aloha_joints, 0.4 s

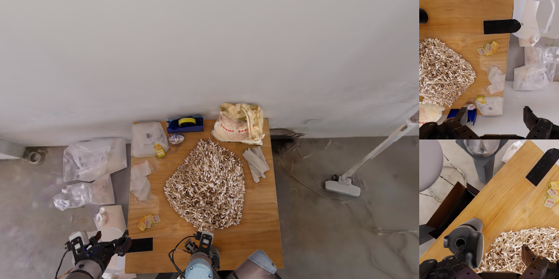R joints 127 -96 107 -101 -89 86, 269 65 246, 0 1 -100, 75 67 1, 87. L joints 71 -126 113 -103 -83 -16, 374 358 405, 46 -2 -89, 1 100 -2, 88. Camera 467 25 1280, 25 -1 -97, -3 -100 0
[1.243, -2.200, 1.966, -1.795, -1.441, -0.285, 1.00, 2.221, -1.675, 1.868, -1.771, -1.558, 1.504, 0.99]

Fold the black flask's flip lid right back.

[1.243, -2.200, 1.966, -1.795, -1.441, -0.285, 1.00, 2.226, -1.604, 1.807, -1.778, -1.556, 1.508, 1.00]
